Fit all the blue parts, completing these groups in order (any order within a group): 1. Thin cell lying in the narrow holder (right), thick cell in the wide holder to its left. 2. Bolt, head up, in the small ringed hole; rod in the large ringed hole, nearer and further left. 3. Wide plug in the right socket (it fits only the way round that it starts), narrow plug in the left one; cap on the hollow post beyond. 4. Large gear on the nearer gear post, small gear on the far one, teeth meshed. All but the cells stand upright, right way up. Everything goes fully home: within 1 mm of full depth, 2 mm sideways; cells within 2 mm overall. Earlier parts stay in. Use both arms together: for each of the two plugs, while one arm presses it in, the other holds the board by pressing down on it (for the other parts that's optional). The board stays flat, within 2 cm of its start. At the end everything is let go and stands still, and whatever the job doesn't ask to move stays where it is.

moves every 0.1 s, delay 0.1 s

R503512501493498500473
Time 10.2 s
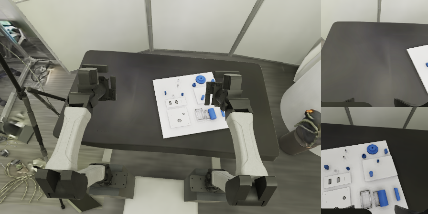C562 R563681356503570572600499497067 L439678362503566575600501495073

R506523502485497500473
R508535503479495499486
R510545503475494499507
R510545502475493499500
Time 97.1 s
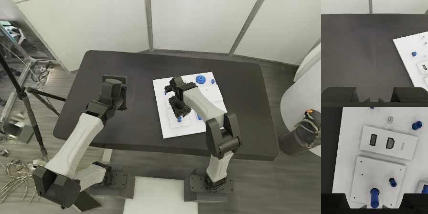C562 R527718349493598516593500537028 L459688354506568573600501491015

R503473512504500501500 L531519483500496500500
R502476513504499501500 L520515487500496499500
R507481517505500502500 L520517488500495500500
R513486519505500502500 L523519487500495500500
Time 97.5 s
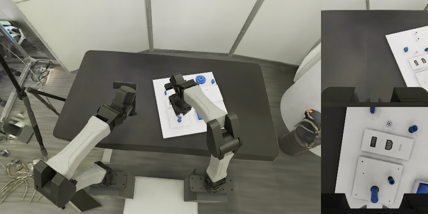C562 R527714351493598518593500537028 L469692350507568573600500491015

R517487522505501501500 L531524484499497500500
R512488519505500501500 L521522488498496501500
R515490524506500502500 L521522488498496501500
R521493529507501502500 L524522487499496501500
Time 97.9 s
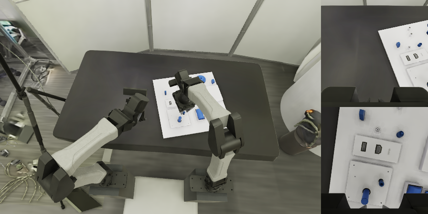C562 R531713355493598520593499536028 L477696346507569573600500490015

R527493537509501503500 L531525484499497500500
R520494530507500503500 L521521488499496500500
R519497530506500502500 L521520488499496500500
R521499532506500503500 L524521487500496500500
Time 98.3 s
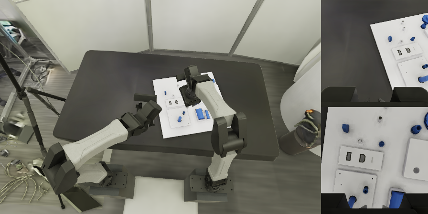C562 R540710364492595530595498532028 L487703341507570571600500490015

R527501538507501503500 L532524484
R522503530504500502500 L524518488
R522504530504499502500 L523515490500497499500
R522503533506499503500 L526513491501497499500
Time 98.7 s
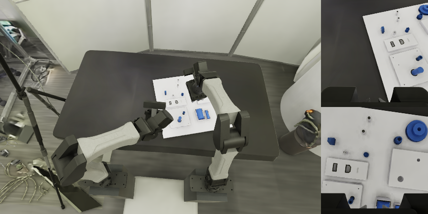C562 R547710373491593536595498530028 L495710336505571570600502490015

R529502539507500503500 L533515489
R522503529504500502500 L527507493502498497500
R522504529505500502500 L522505497502497496500
R523504532506500503500 L519506499503497496500
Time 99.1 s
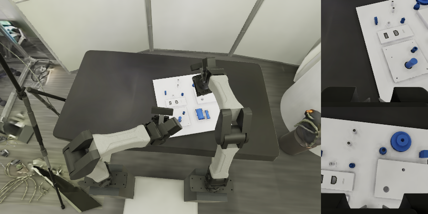C562 R554710380490591541596498528028 L501715333504572569600503491015

R529503538507501504500 L521511497502498497500
R524504529505500503500 L516508497
R523505529505500502500 L513509498
R523504532505499503500 L513510500502499497500
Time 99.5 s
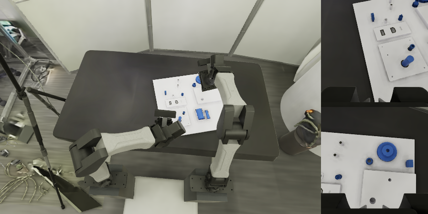C562 R562710390489587548597499525028 L505719332505571570600501492015

R529504539507500503500 L513515498
R524505529505500502500 L507513497
R525507527505501502500 L502511496
R525507531506500503500 L500507497
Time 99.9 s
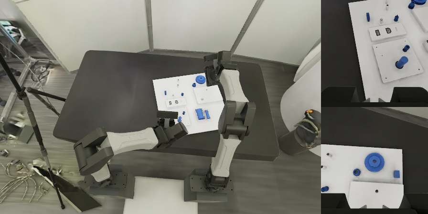C562 R569710397489584553597499523028 L508721333506571570600499492015

R529507536507501503500 L499506497
R528516530506501503500 L499506497
R521522523504500502500 L499506497
R514525517502499502500 L499506497
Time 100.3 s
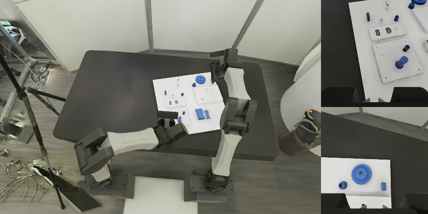C562 R577713407489579560598499520028 L508722332506570571600499492015

R510523514501499502500 L498505498
R509521511 L498503499
R509519509501500502500
R509520507
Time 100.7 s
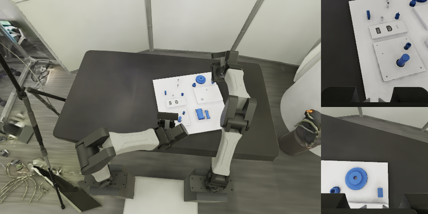C562 R578715410488577562598499520028 L508723332505570571600500492015

R507523504
R507527501498500502500
R506530501497500502500
R506531498496500502500
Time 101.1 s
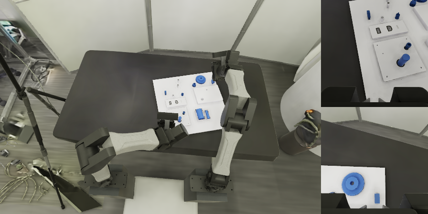C562 R579716412488575565598498520028 L508723332505570571600500492015

R505529497495500502500
R505527496495500502500
R505525496496500502500
R505524496496500502500
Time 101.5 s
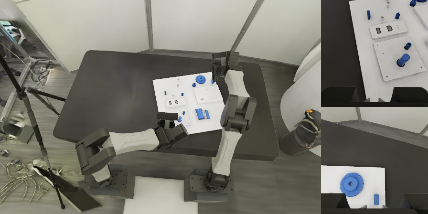C562 R580717412488575565598498520028 L508723332505570571600500492015

R504524496495500502500
R504522496496500502500
R504518497496500502500
R502511498
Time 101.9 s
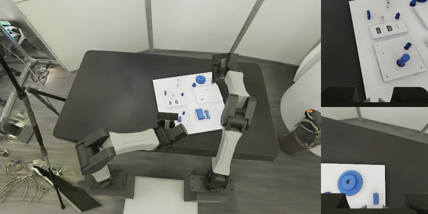C562 R581722411487577563598501519028 L508723332505570571600500492015

R501503500
hold
R499497501
R499497501
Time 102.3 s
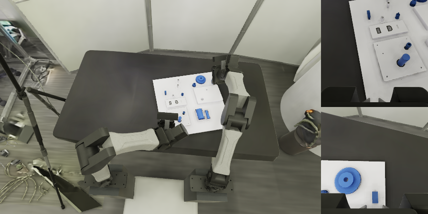C562 R581724411486577562598501520028 L508723332505570571600500492015

R500497502
R500497502
R500496502
R500496502
R500496502
R500496502
R500497502
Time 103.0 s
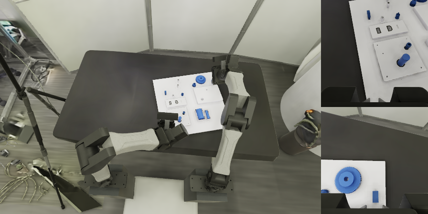C562 R581723411486577562598501520028 L508723332505570571600500492015

R500498502
hold
hold
hold
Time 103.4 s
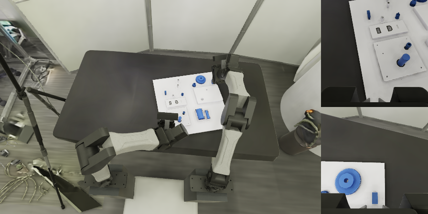C562 R581723411487577562598501520028 L508723332505570571600500492015

hold
R498504504
R497506508
R496508510500499500500
R496509508
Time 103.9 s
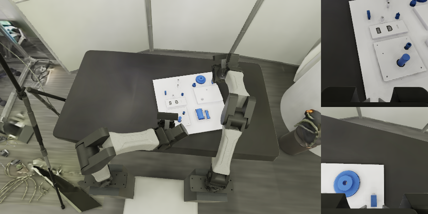C562 R581724414487577563598501520028 L508723332505570571600500492015

R496507505
R495506504
R495507505
R494508506
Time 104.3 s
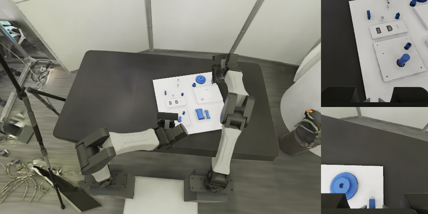C562 R582725415487577563598501520028 L508723332505570571600500492015

R494509505
R494507504
R494504503
R495501504
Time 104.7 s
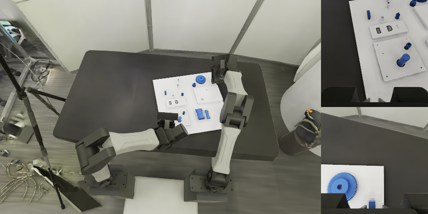C562 R581727415486577562598501520028 L508723332505570571600500492015

R495500504
R495500504
R495501503
R495502502
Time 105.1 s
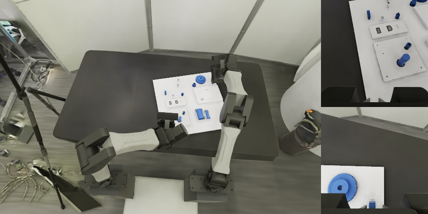C562 R580727416486577562598501521028 L508723332505570571600500492015

R498502501
R500501501
hold
hold
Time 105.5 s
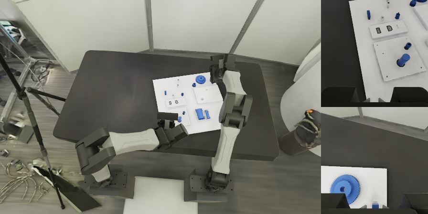C562 R580727416486577562598501521028 L508723332505570571600500492015

hold
R501501499500501500472
R501501499500501500472
R500501498500500500487
R500502497499500500492
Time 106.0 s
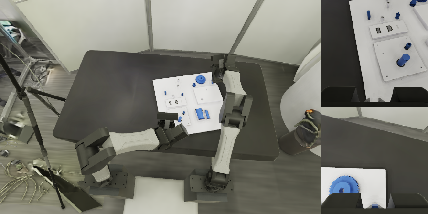C562 R580727417486576563598500520009 L508723332505570571600500492015

R500502497499500500492
R500502497499500500492
R500494497 L501505500
R500486497 L501511500
R500473498 L499516500
R500460500 L497520499
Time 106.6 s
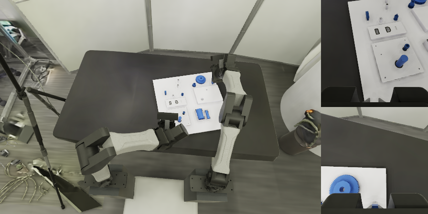C562 R580727415486579560598502520009 L509724332507570572600498492015

R500450505504500499492 L497520499499500503500
R499445508506500499492 L497518499
R491454502506500499492 L498514499
R484462498507500499492 L497512499
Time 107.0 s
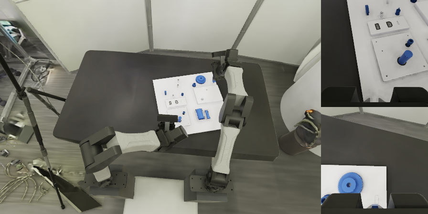C562 R579719414486580559598502520009 L508729332506570571600499492015

R472469489506500501492 L497512499
R463471482506500503492 L496512498
R471473486506500503492 L495511498
R471475484505501503492 L495510498
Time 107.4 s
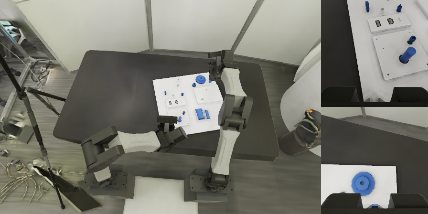C562 R569716409484578561598504521009 L508731332506569572600499492015

R470477482505502504492 L494512497
R467479479505502504492 L493514496
R462478479506502505492 L493514496497500502500
R461478479506502505492 L494514496496500502500
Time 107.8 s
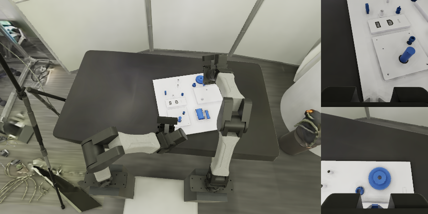C562 R560716404482576563598507520009 L508731332506568573600499492015

R464479479505502505492 L494514496495500502500
R465480479505502505492 L494514496496500502500
R465481478505502505492 L494514496496500502500
R467482479504502505492 L493514496495500502500
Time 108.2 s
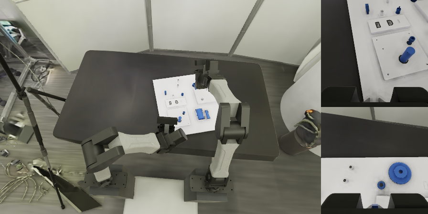C562 R548716396478573564597511520009 L508731332506567574600499492015

R466482479504502506492 L494514496495500502500
R465482480505503506492 L494514496495500502500
R468483480505503505492 L494514496495500502500
R467486480505503505492 L494514496495500502500
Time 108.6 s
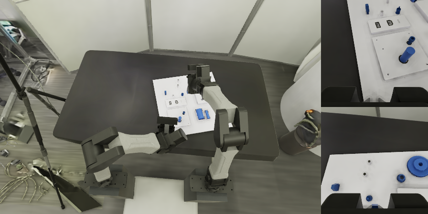C562 R535715389474571566597516520009 L508731332506567574600499492015

R468489480505503506492 L494514496496500502500
R472491481504503505492 L494514496496500502500
R480497486503503504492 L493514497495500502500
R488501492503503504492 L494514496495500502500
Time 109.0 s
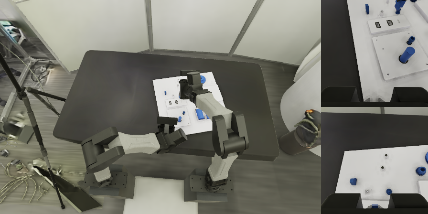C562 R526717383472568567596519520009 L508731332506567574600499492015

R494502494503502503492 L494514496495500502500
R495503494503502502492 L494514496495500502500
R495499495 L494514496495500502500
R496499496 L494514496495500502500
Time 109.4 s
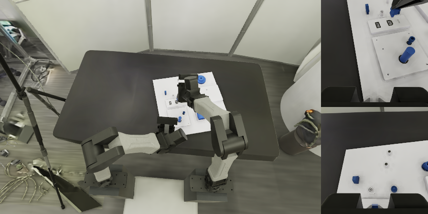C562 R524721382472567569596521518009 L508731332506567574600499492015

R498499498 L494514496496500502500
R498500499 L494514496496500502500
R498503498 L493514496495500502500
R498506497 L493514496495500502500
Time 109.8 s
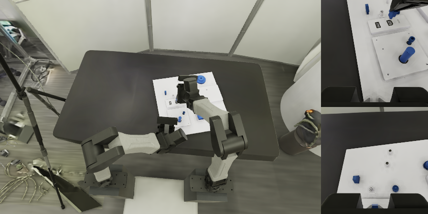C562 R524721382472565571596521518009 L508731332507567574600499492015

R498507496 L494514496495500502500
R498507496 L494514496495500502500
R498505497 L494514496495500502500
R498504497 L494514496495500502500
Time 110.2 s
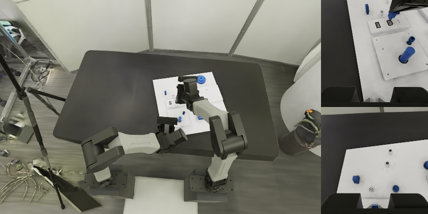C562 R524722382472565571596521518009 L508731332507567574600499492015

R498504497 L494514496496500502500
R499504497 L494514496496500502500
R499503497 L493514497495500502500
R499502498 L493514496495500502500
L494514496495500502500
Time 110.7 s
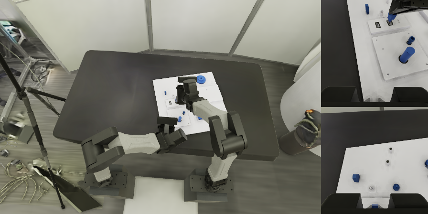C562 R524723381472565571596521518009 L508731332507567574600499492015

L494514496495500502500
L494514496495500502500
L494514496495500502500
L494513496496500502500
L494514496496500502500
R502501501 L494514496495500502500
R503503502 L494514496495500502500
R503505501 L494514496495500502500
R503506500 L494514496495500502500
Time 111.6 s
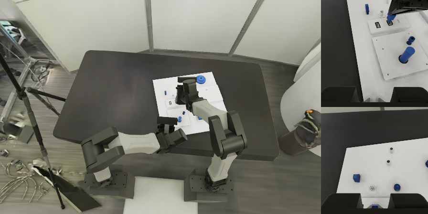C562 R523723382472565571596521518009 L508731332507567574600499492015

R504506499 L494514497495500502500
R504505500 L494514496495500502500
R504504499 L494514496495500502500
R504504499 L494514496496500502500
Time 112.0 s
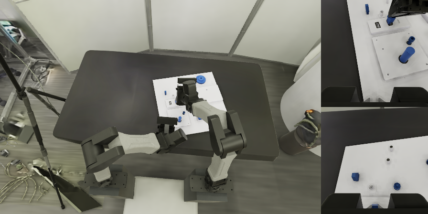C562 R523724381472565571596521518009 L508731332507567574600499492015

R505504497 L494513496496500502500
R506505496 L494514496495500502500
R507506495 L493514497495500502500
R508507494 L494514496495500502500
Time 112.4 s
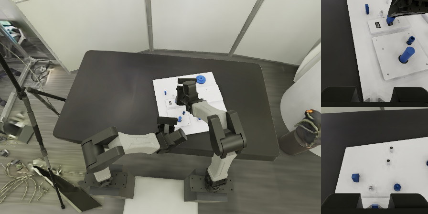C562 R523724382472563572596522519009 L508731332507567574600499492015

R507506494497500500492 L494514496495500502500
R507506494497500500492 L494514496495500502500
R507506494497500500492 L494514496496500502500
R507506494497500499492 L494514496496500502500
R507506494497500499492 L493514496495500502500
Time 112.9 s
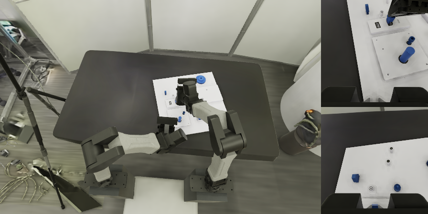C562 R523724382472563572596522519009 L508731332507567574600499492015

R506506494497500499492 L493514497495499502500
R505505495497500499492 L494514496495500502500
R504505495 L494514496495500502500
R503504496 L494514496495500502500
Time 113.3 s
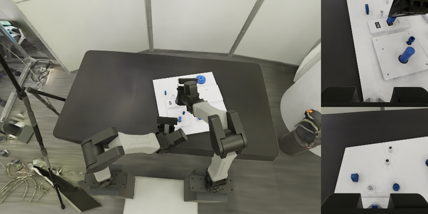C562 R524725382471564571596523519008 L508731332507567574600499492015

R503504497 L494514496495500502500
R502503498 L494514496495500502500
R501502499 L494514496495500502500
L494514496495500502500
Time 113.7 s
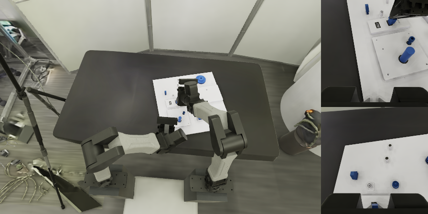C562 R524725381471565570596523519009 L508731332507567574600499492015

L494514496496500502500
L494513496496500502500
R499501502500500498492 L493514496495500502500
R498501504499501497492 L493514497495499502500
R497501506499501496492 L494514496495500502500
R495500508499501495492 L494514496495500502500
R495501509500501494492 L494514496495500502500
R496500510500501494492 L494514496495500502500
